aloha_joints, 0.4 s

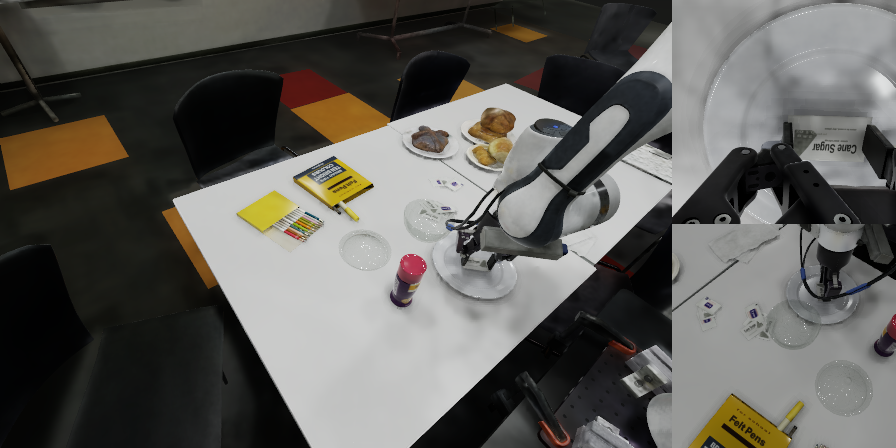R joints 1 24 -5 -149 10 173 31, 415 -48 20, 0 -1 -100, 72 69 0, 56. Camera 249 528 618, 53 -45 -72, -59 -80 7
[0.012, 0.425, -0.084, -2.596, 0.178, 3.015, 0.544, 0.62]

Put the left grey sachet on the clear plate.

[0.008, 0.420, -0.083, -2.602, 0.205, 3.020, 0.531, 0.17]
